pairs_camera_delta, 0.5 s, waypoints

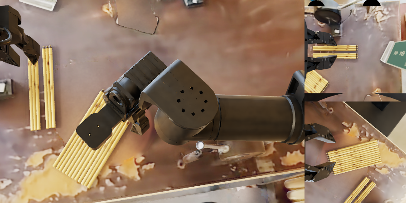R -63 35 809, -13 29 95, -71 -69 11, 62. L -298 -101 820, 1 30 95, 99 -13 4, 31. Camera 857, -1 -30 -95

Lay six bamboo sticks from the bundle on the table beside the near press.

R: position x=-33 y=+30 z=+0 rotation rx=+0.0 ry=+1.7 rz=-10.5 grip=-1 | L: position x=+0 y=-1 z=-1 grip=+1
